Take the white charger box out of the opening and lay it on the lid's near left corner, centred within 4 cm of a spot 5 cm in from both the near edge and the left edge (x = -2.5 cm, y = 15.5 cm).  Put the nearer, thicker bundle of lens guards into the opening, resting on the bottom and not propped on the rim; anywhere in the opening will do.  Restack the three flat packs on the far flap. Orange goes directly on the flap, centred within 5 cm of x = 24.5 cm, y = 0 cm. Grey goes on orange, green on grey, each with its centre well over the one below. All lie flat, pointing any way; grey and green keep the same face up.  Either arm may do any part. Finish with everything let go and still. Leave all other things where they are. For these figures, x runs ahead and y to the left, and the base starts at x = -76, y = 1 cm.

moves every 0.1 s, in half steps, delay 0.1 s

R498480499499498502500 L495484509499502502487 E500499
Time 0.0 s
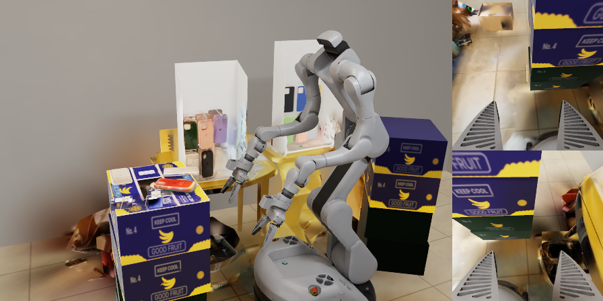C519 R499755774451586484467499594119e617652802 L537756664451585482467501595119e655652693 E500539

R496462499498498506500 L490470518499504504487
R494428500495496509500 L483446537500510506494
R494404500494494513500 L477426547499512510500
R491386501492492516500 L473412554498514512500
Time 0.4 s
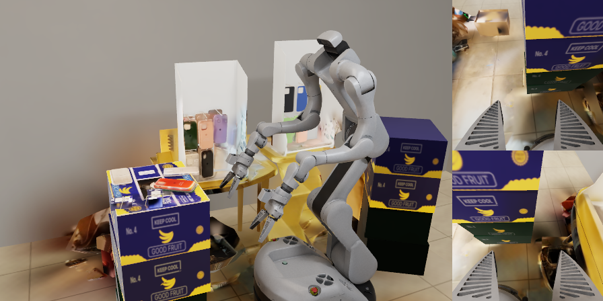C519 R497740773445581480465499594119e620652805 L532745671445582485473500596105e657652694 E500539

R493380502490492516500 L473406560498514512500
R493376502492492516500 L471402560498516512500
R491374501492492516500 L469402559498516512500
R492374499492492516500 L470402557498516512500
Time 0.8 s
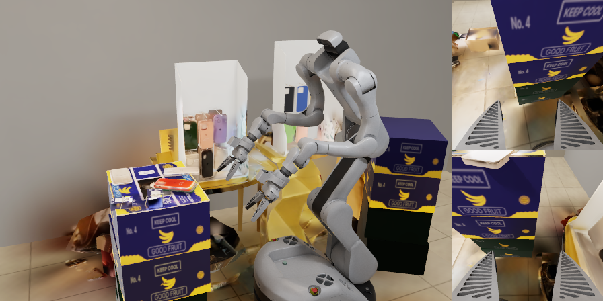C519 R494715773437573472460500591119e626650812 L525725683437577490483499599105e660651694 E500539

R490374499492492516500 L469402559499516515500
R492376499490492516500 L470402557497514514500
R490374499490492516500 L469402559498514512500
R492382497492492516500 L465402560498514512500
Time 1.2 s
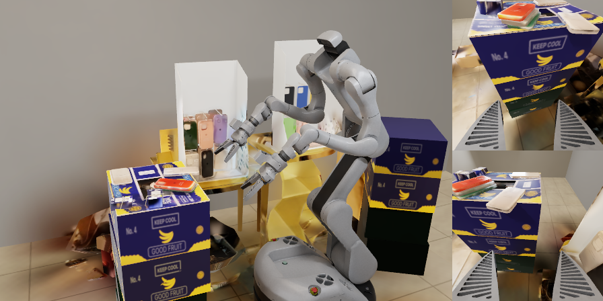C519 R491689773431563464455501589119e627650817 L519705697429570497494498600105e658651693 E500539

R492390499492492518500 L462404563497516514500
R497420501493492514500 L458410572497514514500
R500446500494494511500 L459416577497514514500
R503474499496496505500 L460430579498512512500
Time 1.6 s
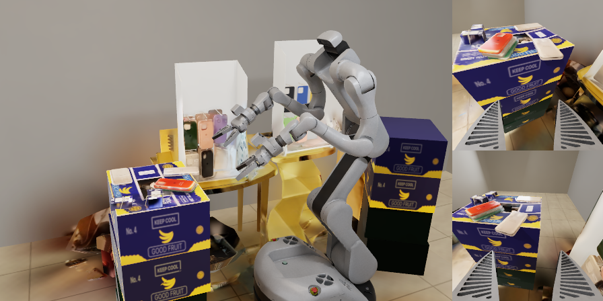C519 R489671774426553458451500587119e627649821 L511687713423563505506499600105e652652693 E500539

R503492499 L462444580499510510500
L470462564500506506500
L478478541499502504500
L489492520
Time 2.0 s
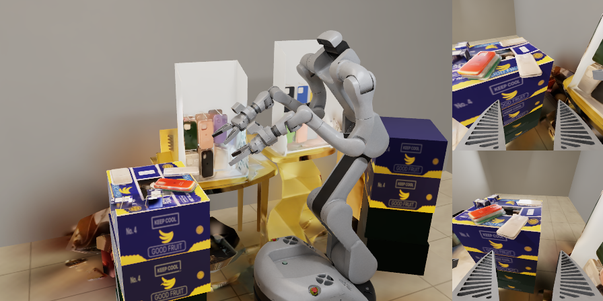C519 R490670774426553457450500587119e628649821 L505678726420559509511500599105e645653696 E500539

L496498505
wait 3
B504503499
B508506498
B512509497
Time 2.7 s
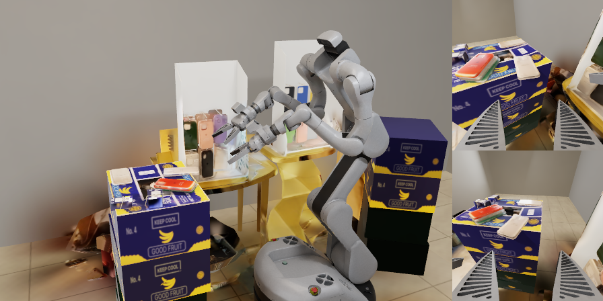C519 R490670773426552457450501587119e627649821 L505678727420559509511500599105e643653697 E500539

B516511497
B517512497
B518513497
B518513497
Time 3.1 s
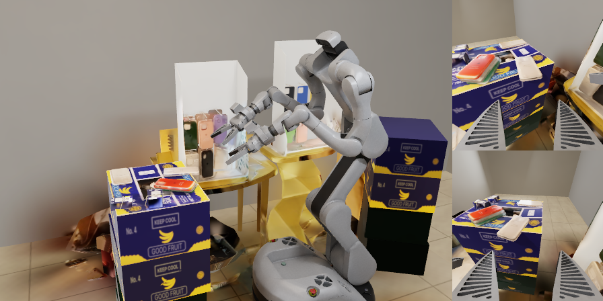C519 R487670771426552457450501587119e625649818 L502678724420559509511500599105e641653694 E500539

B518513497
B518513496
B518513496
B518513496
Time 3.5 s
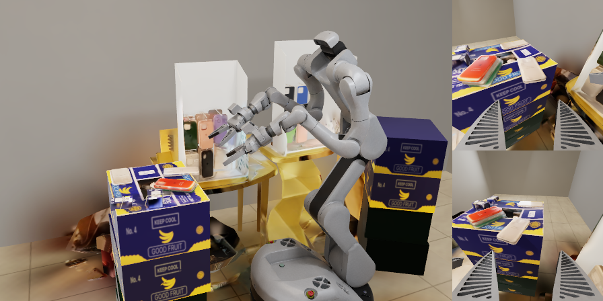C519 R484670768426552458451501587119e623649814 L499678721420559509512500599105e637653690 E500539

B518514497
B518514497
B518514497
B518513497
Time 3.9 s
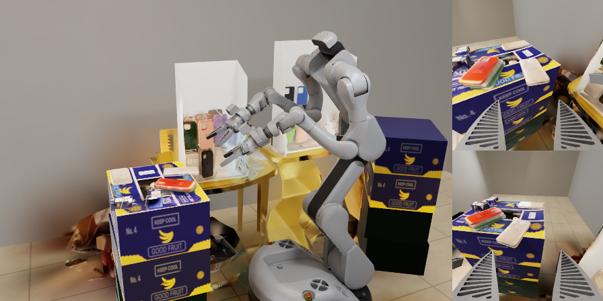C519 R481670765426552458452501587119e620649810 L495678718420559510513500599105e634653686 E500539

B517513496
B517513497
B517513497
B518513497
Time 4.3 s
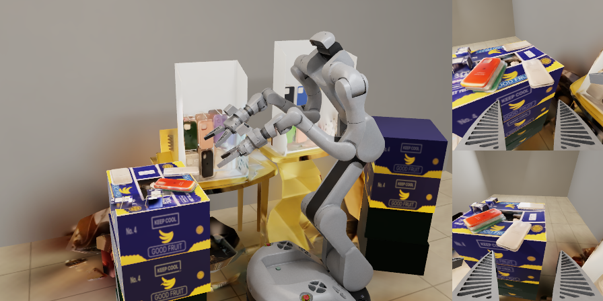C519 R479670762425552459452501588119e618649806 L492678715420559510513500599105e630653681 E500539

B518513496
B518514496
B518514496
B518514497
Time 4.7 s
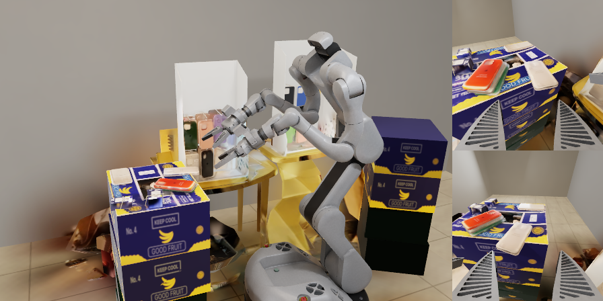C519 R476670759425552460453501588119e615649802 L489678712420559511514500599105e627653677 E500539

B518513497
B518513497
B518513497
B517513497
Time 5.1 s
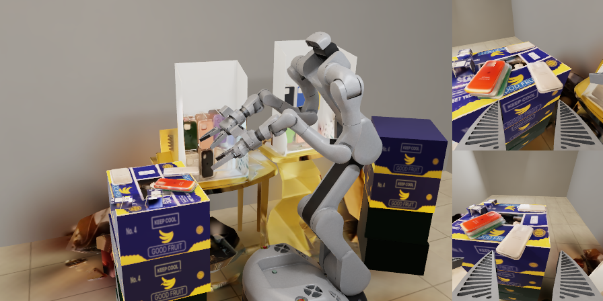C519 R473670756425552460453501588119e613649798 L486678708420559512515500599105e623653673 E500539

B517513496
B517513496
B518513496
B518514497
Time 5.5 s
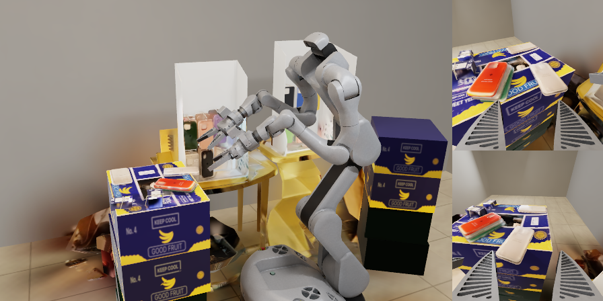C519 R470670753425552461454501589119e610649794 L483678706420559512515500599105e620653669 E500539

B518514497
B518514497
B518514497
B518513497
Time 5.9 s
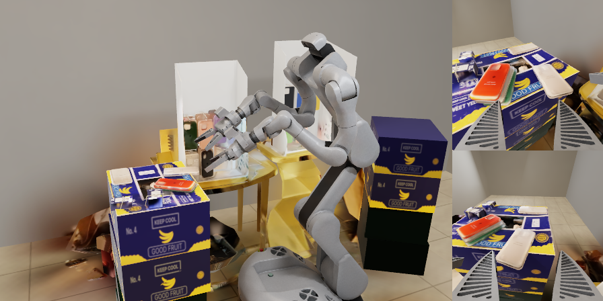C519 R467670750424552461455501589119e607649790 L479678702420559513516500599105e616653665 E500539

B518513496
B517513496
B517513497
B517513497
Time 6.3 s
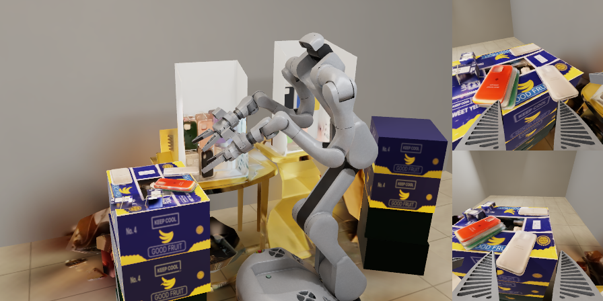C519 R464670747424552462455501589119e605649786 L476678699420559513517500599105e613653661 E500539

B518513497
B518513497
B518514496
B518514496
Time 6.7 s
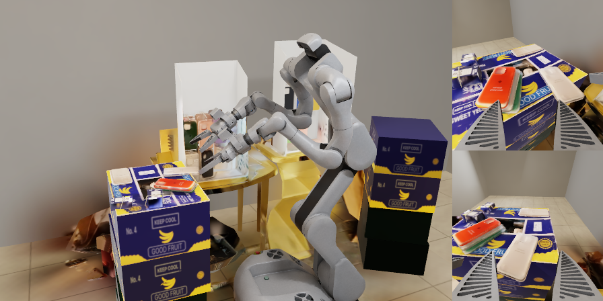C519 R461670744424552462456501590119e602649783 L473678696421559514517500598105e609653658 E500539

B518514497
B518513497
B518513497
B517513496
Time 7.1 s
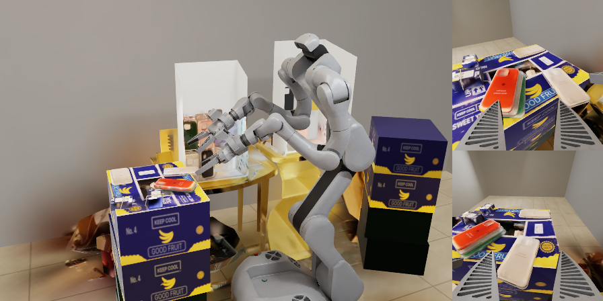C519 R458670741424552463456501590119e599649779 L469678693421559514518500598105e606653654 E500539

B517513496
B517514496
B517514497
B518514497
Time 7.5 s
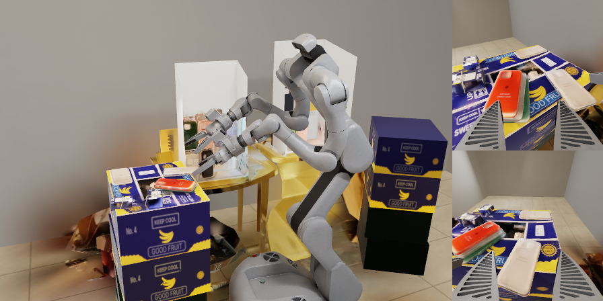C519 R455670738423552463457501590119e596649775 L466678691421559515519500598105e602653650 E500539

B518513497
B518513497
B518513497
B518513497
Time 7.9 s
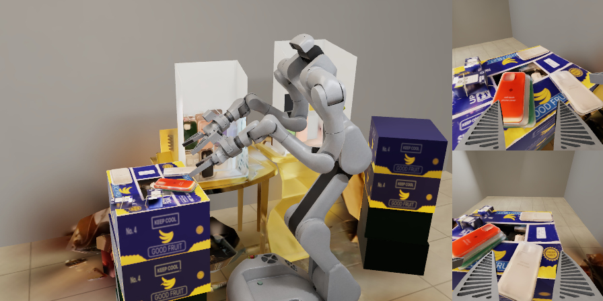C519 R452670735423552464458501591119e594649771 L463678688421559515519500598105e599653646 E500539

B518513497
B517514496
B517514496
B517514496
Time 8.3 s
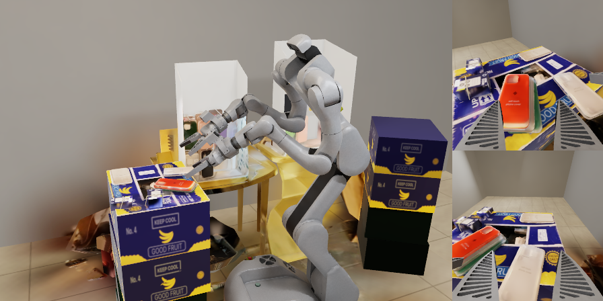C519 R449670733423552464458501591119e591649767 L459678685421559516520500598105e595653642 E500539

B518513497
B518513497
B518513497
B518513497
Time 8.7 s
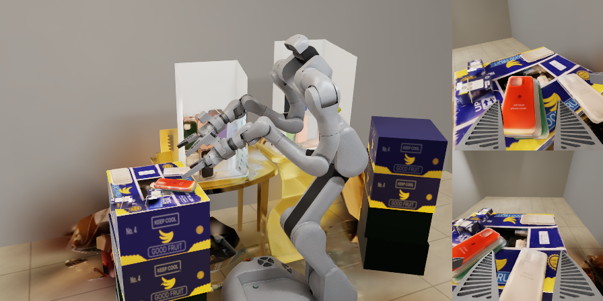C519 R446670730423552465459501591119e588649763 L456678682421559516521500598105e591653638 E500539

B517513497
B517514497
B517514496
B518514496
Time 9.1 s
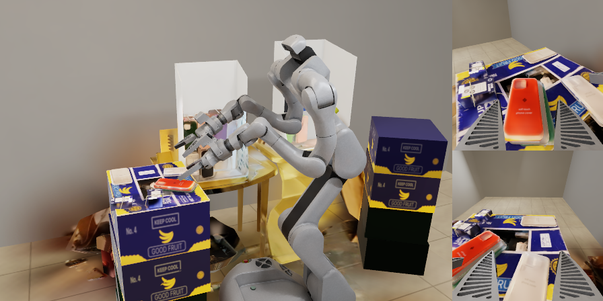C519 R443670727422552465459501591119e585649760 L453678679421559517521500598105e588653635 E500539

B514511497
B510508499
B506505499
hold
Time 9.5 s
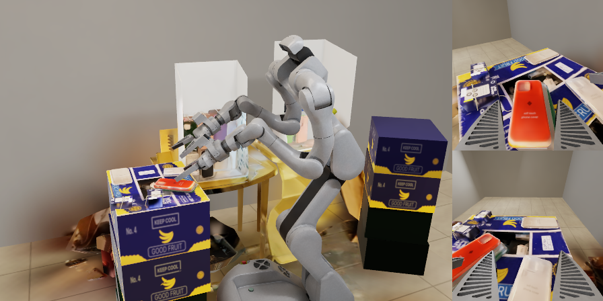C519 R440670725422552465460501592119e583649757 L450678677421559517522500598105e585653632 E500539

hold
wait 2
L489508504499500496500
L480518508498500491500
L465534511498500489500
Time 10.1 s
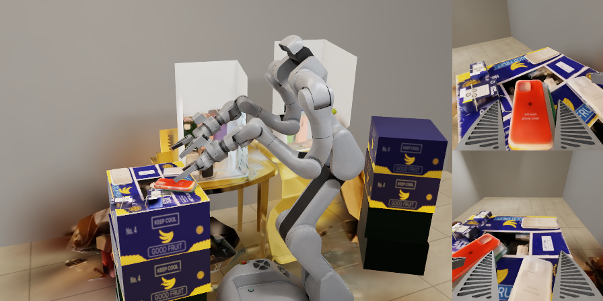C519 R440670725422552466460501592119e583649757 L448680677423562517522500598105e581653633 E500539

L452548514498500489500
L461542510499500494500
L472528508
L485514503500500500468
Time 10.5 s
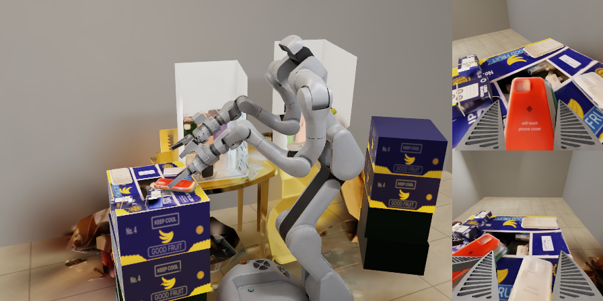C519 R440670725422552466460501592119e583649757 L441689679426565516522501598105e573653635 E500539

L494504501500500500468
L498498502500500500486
L500498500500500500489
L500498500502500500490
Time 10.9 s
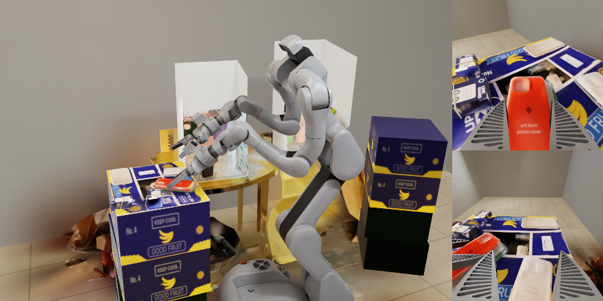C519 R440670725422552466460501592119e583649757 L440689679426566516522501598084e573652635 E500539

L500500500502500500490
L500500500500500500490
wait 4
L500486502
L500472500
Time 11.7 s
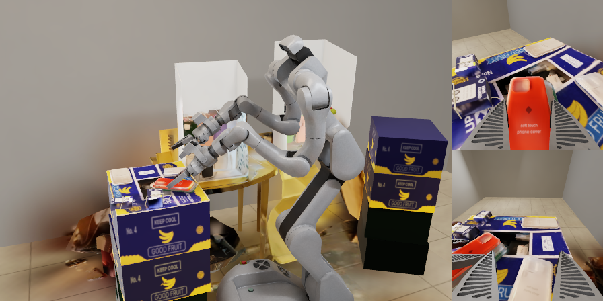C519 R440670725422552466460501592119e583649757 L440689679426566516522501598084e572652635 E500539

L490462498
L482460496500496500490
L449462491500492500490
L422468491502488498490
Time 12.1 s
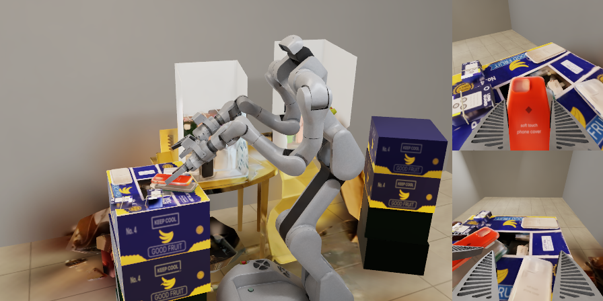C519 R440670725422552466460501592119e583649757 L436682678425565514519501598084e565650639 E500539

L393480485502484498490
L376488485502482500490
L365488480500480502490
L364486484500480502490
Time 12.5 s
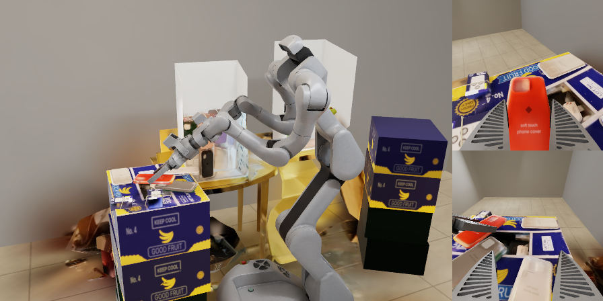C519 R440670725422552466460501592119e583649757 L413682673425566504506501600084e549643647 E500539

L364484486502482502490
L363486488502482502490
L385512481500484502490
L405534483497488503490
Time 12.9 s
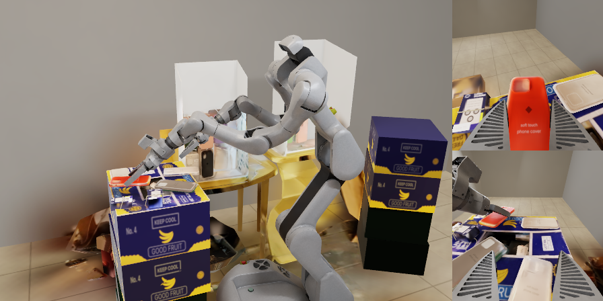C519 R440670725422552466460501592119e583649757 L388683670425566495493500600084e531632647 E500539

L449542491498494502490
L480536498
L496520499e492494480
L498508498e496498483
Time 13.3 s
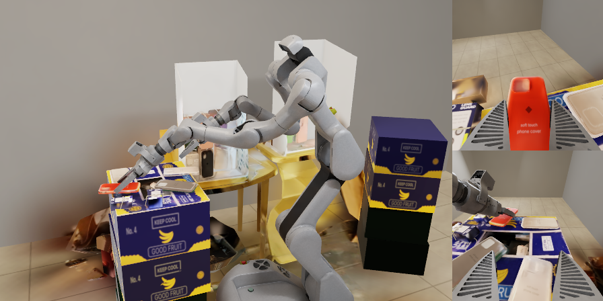C519 R440670725422552466460501592119e583649757 L382691671425566494491500600084e523625644 E500539

L495498485
L497500493
L499500496
L499498496
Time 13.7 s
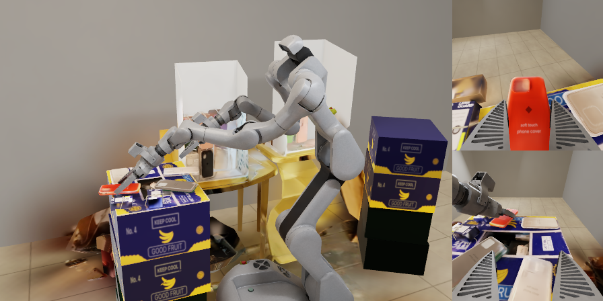C519 R440670725422552466460501592119e583649757 L382691669425566493491501600084e523625643 E500539

L499498496
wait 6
L502510500
L502520502502498502490
L503526503
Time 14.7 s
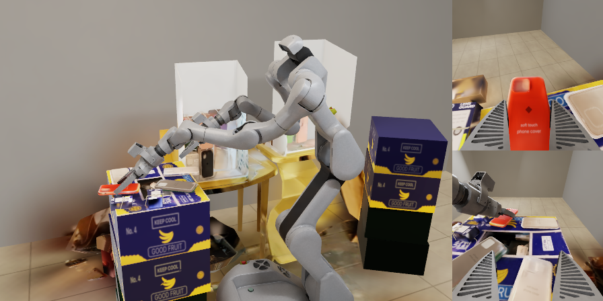C519 R440670725422552466460501592119e583649757 L381692669424565492490500599084e523625642 E500539

L505526503e498502481
L503516503500500502526e495498478
L501508488498500502526
L499504494498500500518
